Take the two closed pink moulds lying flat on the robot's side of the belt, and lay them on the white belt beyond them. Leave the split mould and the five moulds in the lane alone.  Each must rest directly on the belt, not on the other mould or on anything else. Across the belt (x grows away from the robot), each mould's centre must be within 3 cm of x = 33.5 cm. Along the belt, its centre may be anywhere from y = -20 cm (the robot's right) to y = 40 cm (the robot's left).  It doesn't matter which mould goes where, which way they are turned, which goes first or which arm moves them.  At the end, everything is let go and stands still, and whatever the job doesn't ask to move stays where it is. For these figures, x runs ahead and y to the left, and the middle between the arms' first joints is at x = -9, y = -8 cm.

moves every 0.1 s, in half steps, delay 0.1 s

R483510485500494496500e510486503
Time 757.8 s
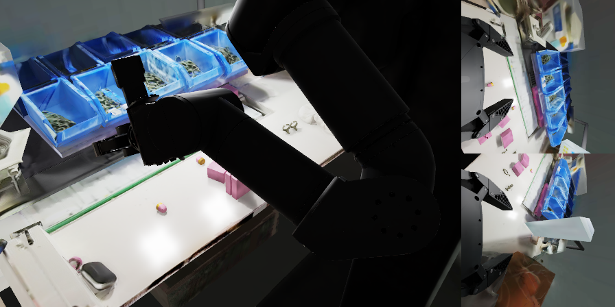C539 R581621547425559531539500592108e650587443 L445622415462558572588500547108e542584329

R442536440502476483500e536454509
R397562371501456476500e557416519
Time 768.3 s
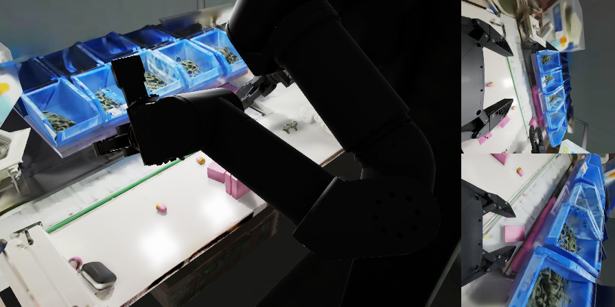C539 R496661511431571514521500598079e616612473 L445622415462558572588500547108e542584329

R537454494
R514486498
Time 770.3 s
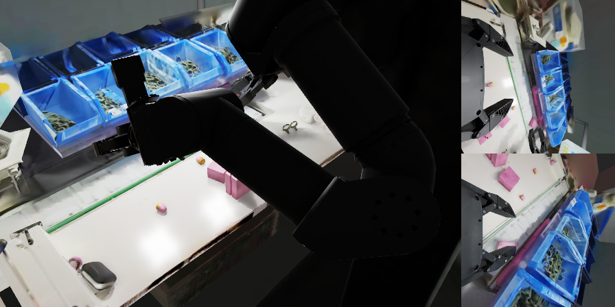C539 R491651496427569496496502600079e614612477 L445622415462558572588500547108e542584329

R444486388504444500500e445502544
R462494383506440496500e444498546
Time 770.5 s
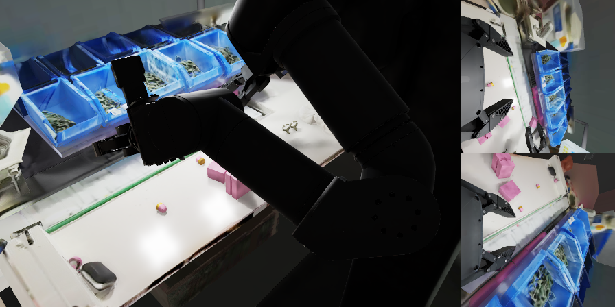C539 R485650485429568483477501597079e609612481 L445622415462558572588500547108e542584329

R478500391512440495500e444494546
R500512400514442489500e447490545
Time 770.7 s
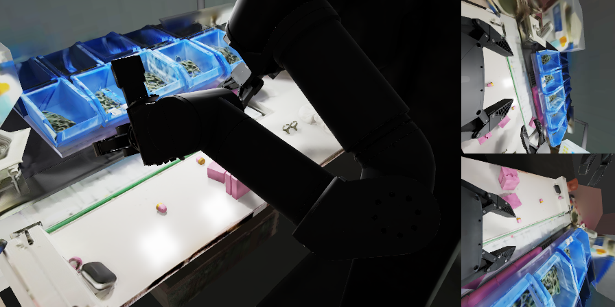C539 R482650473435570470457500590079e604612485 L445622415462558572588500547108e542584329

R516518414516444486500e447488543
R527524431517446484500e453486541
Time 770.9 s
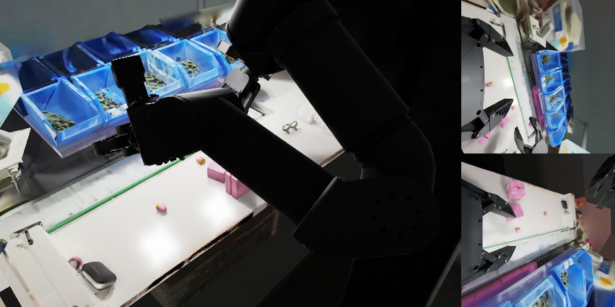C539 R483651463446574461440498580079e599611489 L445622415462558572588500547108e542584329

R536528451520452483500e457484537
R537528469519460485500e463484533
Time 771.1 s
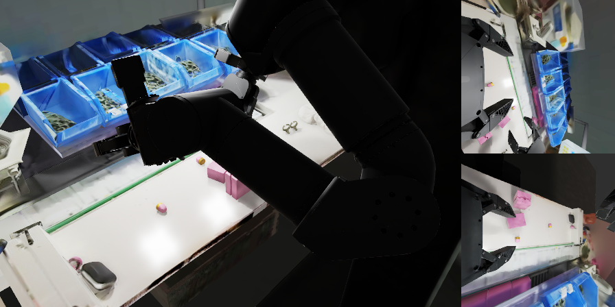C539 R486654457458580456426498567079e594610493 L445622415462558572588500547108e542584329

R534524481516468486500e471486526
R529520492512478488500e479488521
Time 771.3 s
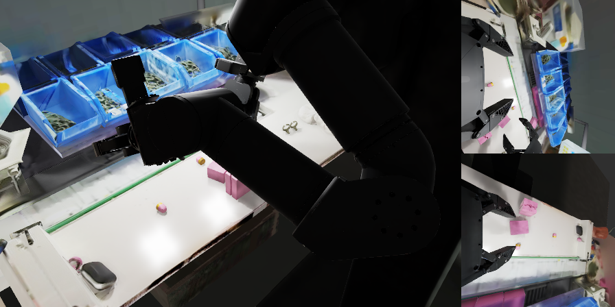C539 R490657454469585456417499556079e591608496 L445622415462558572588500547108e542584329

R516510495508486493500e488492512
R507504499504494497500e493496505
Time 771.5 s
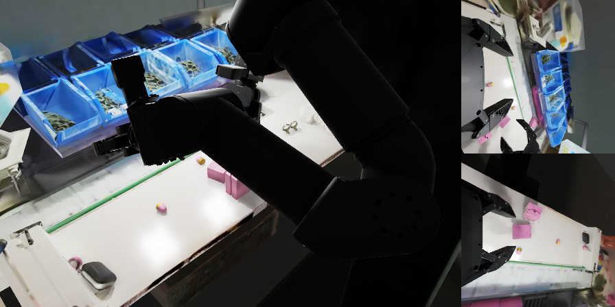C539 R493659453476588458413500550079e589607498 L445622415462558572588500547108e542584329

hold
hold
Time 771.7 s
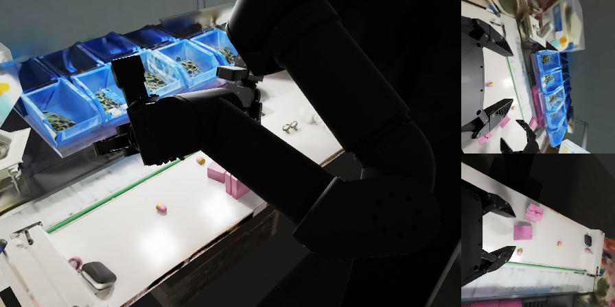C539 R493659453477588458413500550079e589607498 L445622415462558572588500547108e542584329

hold
hold
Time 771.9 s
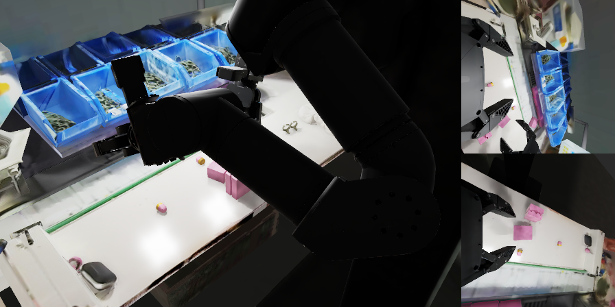C539 R493659453477588458413500550079e589607498 L445622415462558572588500547108e542584329

R493526488502500501491
R486554478502500501491
R491558473498500499493
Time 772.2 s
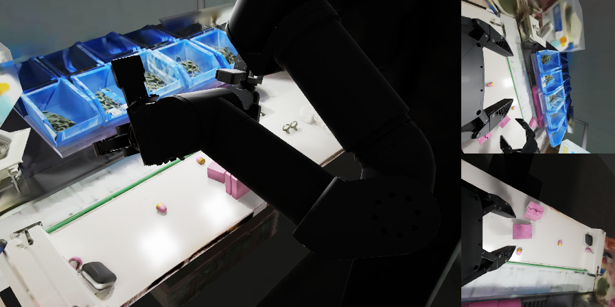C539 R492662453475588459413499550076e588608497 L445622415462558572588500547108e542584329

R496538480498500499490
R497520487499502497492
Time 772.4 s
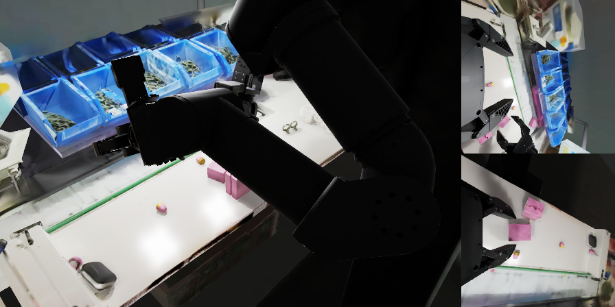C539 R491667450476588459413499550070e588609495 L445622415462558572588500547108e542584329

R497510492498500499467
R499504497500500500471
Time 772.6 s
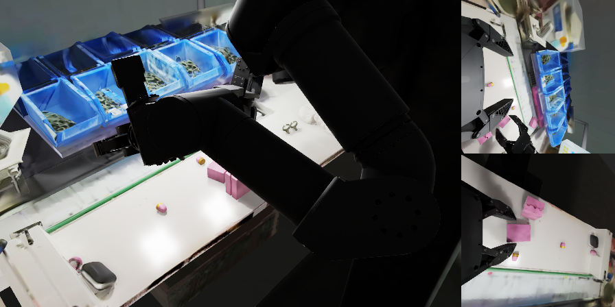C539 R491669449476588458413500550058e588610494 L445622415462558572588500547108e542584329

R500502500500500500479
R499500502500502500488
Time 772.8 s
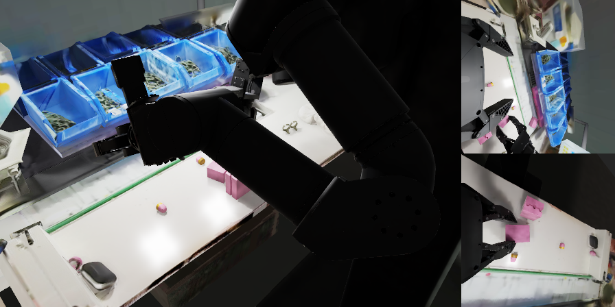C539 R491669449476588458413500549050e588610494 L445622415462558572588500547108e542584329

R499500502500502500488
R499500502500500500488
R499476502
R499450502
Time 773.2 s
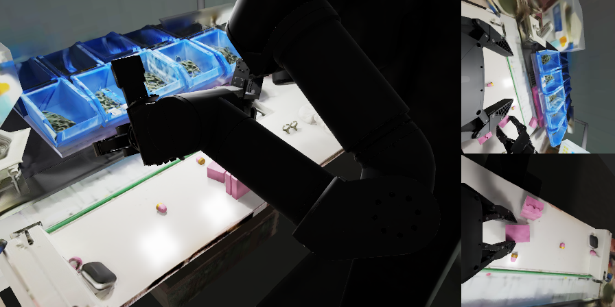C539 R491668449476588458413500550050e588610494 L445622415462558572588500547108e542584329

R496412500
R496390500
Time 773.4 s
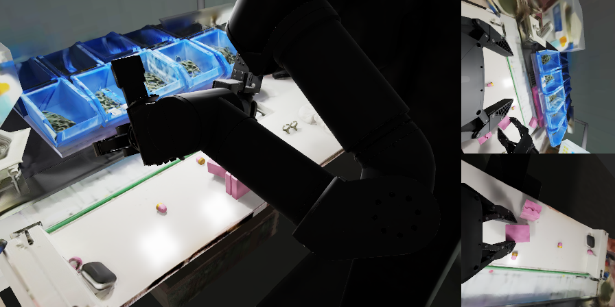C539 R492663449477588458413501550050e586609495 L445622415462558572588500547108e542584329

R493426501
R491472500
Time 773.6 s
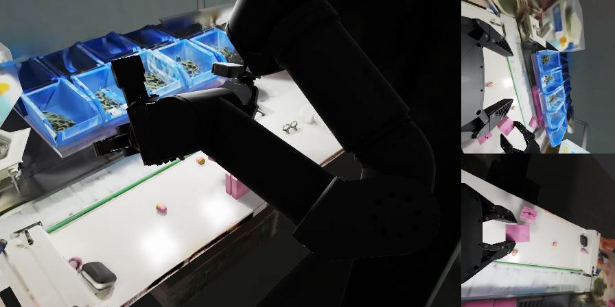C539 R491653449477588458413501550050e584607498 L445622415462558572588500547108e542584329

hold
hold
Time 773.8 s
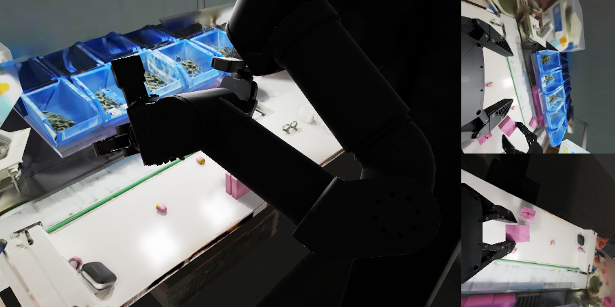C539 R491651449476588458413500550050e583607499 L445622415462558572588500547108e542584329

hold
Re496500498
R495500497e496500500
R488504496499502502490e495498502
R484506496498504504490e496498503
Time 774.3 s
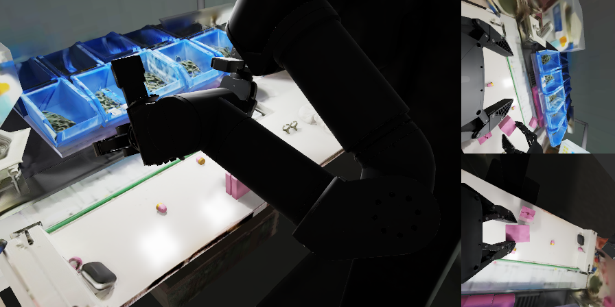C539 R490651449476588458413500550050e582607499 L445622415462558572588500547108e542584329

R480508495497504505490e496498503
R477510493496504507490e496496504
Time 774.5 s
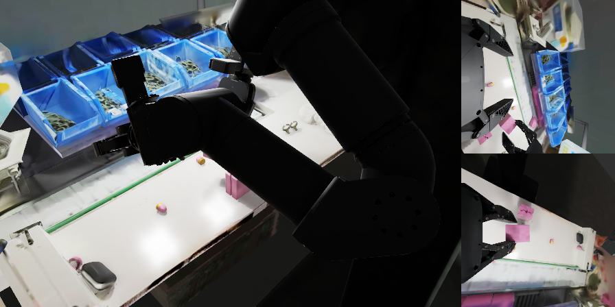C539 R489652449474587458414499551050e582606499 L445622415462558572588500547108e542584329

R472510493496504507490e495496506
R470512494496506507490e492494507
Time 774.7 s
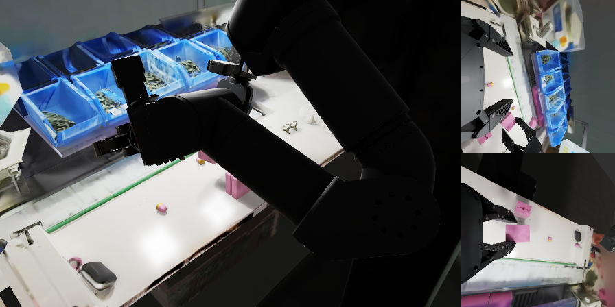C539 R486653447471585457415498553050e581606499 L445622415462558572588500547108e542584329

R465510494494508508490e492494507
R463508493494510508490e492494507
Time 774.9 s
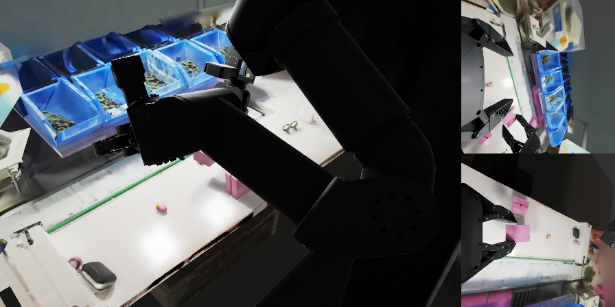C539 R483655447468584456416496555050e581605500 L445622415462558572588500547108e542584329

R462508497493512510490e491494509
R459506498493514510490e491492509
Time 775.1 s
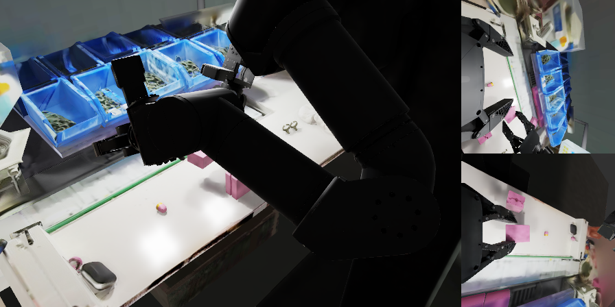C539 R479655446463582455419495558050e580605501 L445622415462558572588500547108e542584329

R462508501492516507490e490492511
R460506505492520507490e488492510
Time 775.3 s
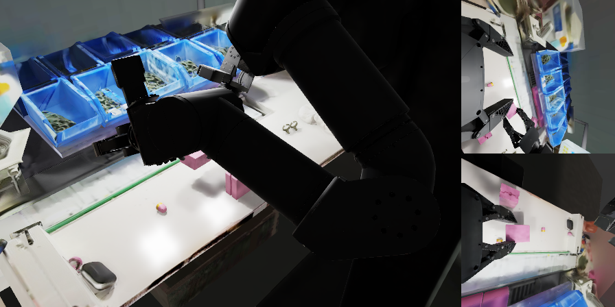C539 R475656445458579455422495563050e579604502 L445622415462558572588500547108e542584329

R459504506492522507490e488492510
R460502509492524507490e488490510
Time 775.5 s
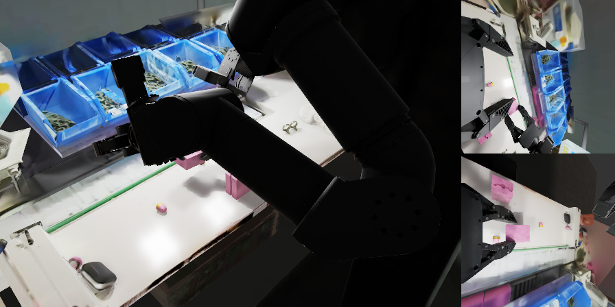C539 R471657446453576456428495569050e578603503 L445622415462558572588500547108e542584329

R461502516493526505490e488490510
R464502523492530503490e488490510
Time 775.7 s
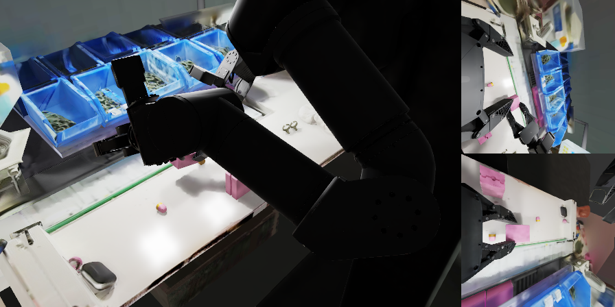C539 R467657447447574458434496575050e577602503 L445622415462558572588500547108e542584329

R465504530493532501490e488490510
R470504534493532501490e488490510
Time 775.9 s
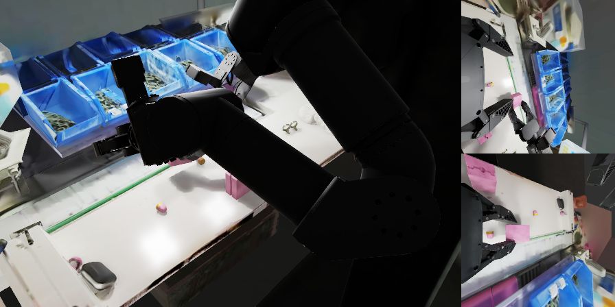C539 R464658449442573463444498583050e576601504 L445622415462558572588500547108e542584329

R473504540496534498490e490490511
R481506547497534496490e488490510
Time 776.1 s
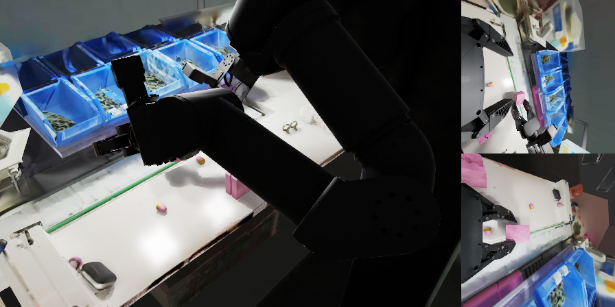C539 R461659453438572468454500589050e575600505 L445622415462558572588500547108e542584329

R487506549496534494490e491490509
R492510552497534492490e491490509
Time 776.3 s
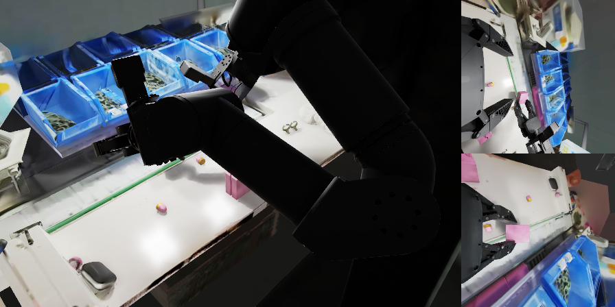C539 R459659458436573477468503595050e573599506 L445622415462558572588500547108e542584329

R497510556501534489490e489490508
R503510557501534489490e489490508
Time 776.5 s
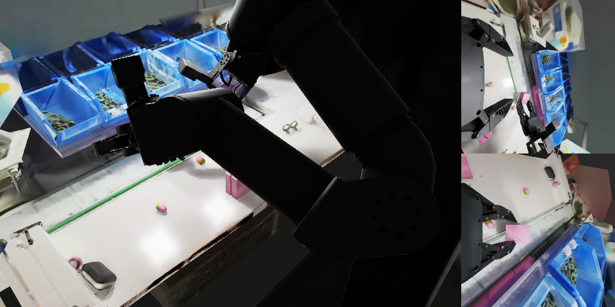C539 R459661462436575483478503597050e573598507 L445622415462558572588500547108e542584329

R508508551501532489490e492490507
R513510551502530487490e492490507
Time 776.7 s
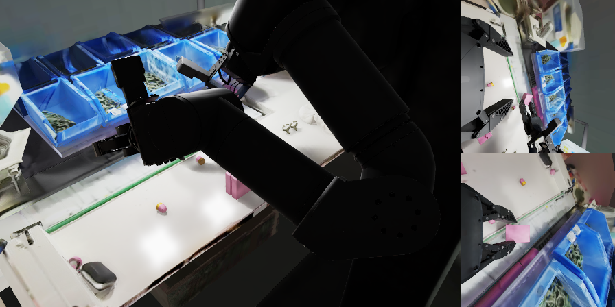C539 R460662468438578490490504599050e572598508 L445622415462558572588500547108e542584329

R516510548503526486490e492490507
R517508546503524486490e493492505
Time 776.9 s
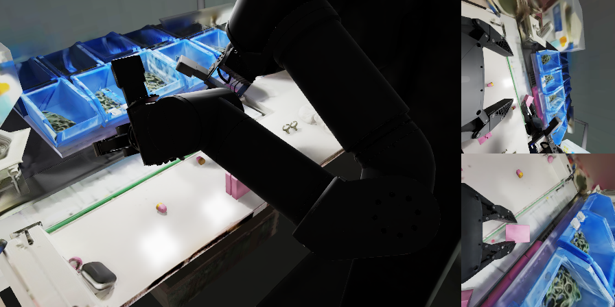C539 R462663473441581497500504600050e571597508 L445622415462558572588500547108e542584329

R516506539502522487490e493494505
R516504535501520489490e496494504
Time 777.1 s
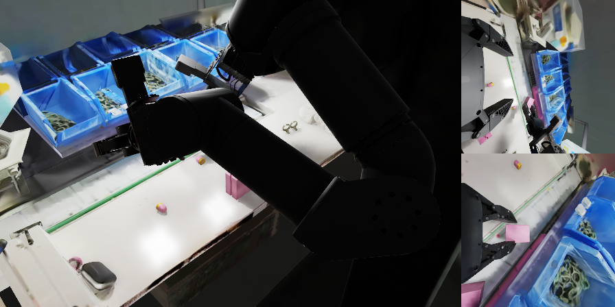C539 R464664477446584503509502600050e570596509 L445622415462558572588500547108e542584329

R514502529503516490490e496494504
R514502522502512492490e496496503
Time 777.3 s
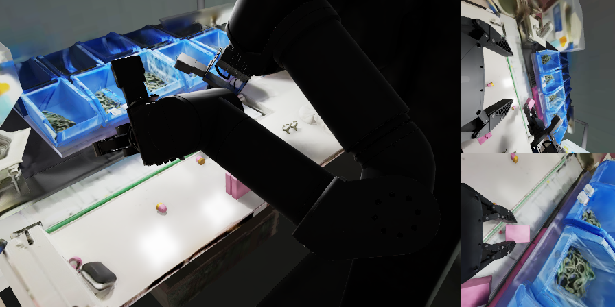C539 R466665480450586507515501599050e570595509 L445622415462558572588500547108e542584329

R510502516501508494490e498496504
R506500510e499498502
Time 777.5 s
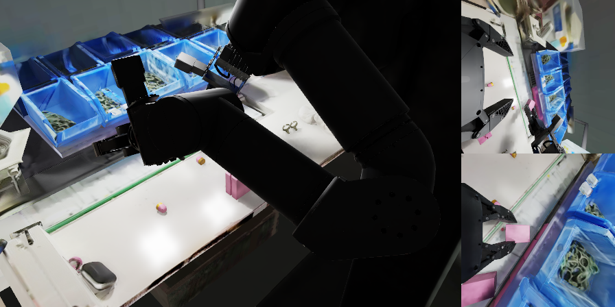C539 R467665482452588509519500598050e569595510 L445622415462558572588500547108e542584329

R501498507e500500500
hold
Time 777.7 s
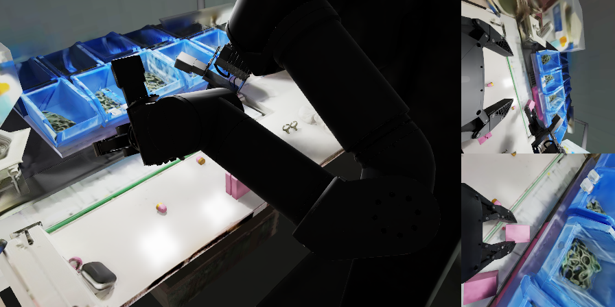C539 R468665483453588509520500598050e569595510 L445622415462558572588500547108e542584329

hold
hold
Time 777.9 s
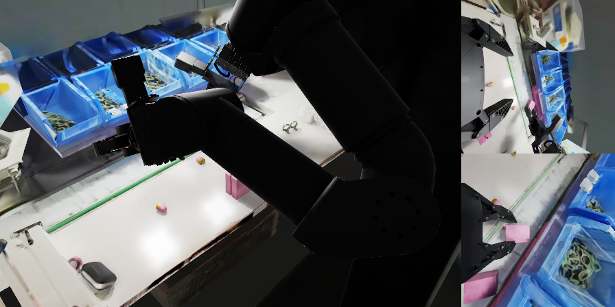C539 R468665483453588509520500598050e569595510 L445622415462558572588500547108e542584329

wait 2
R496514503
R496526504
R499526502
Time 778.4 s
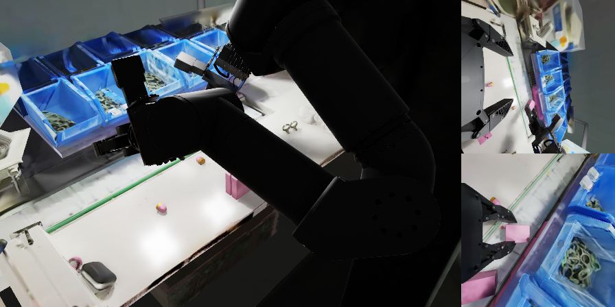C539 R467666484453588510520500598050e569595510 L445622415462558572588500547108e542584329

R502518496
R500508496500502500531
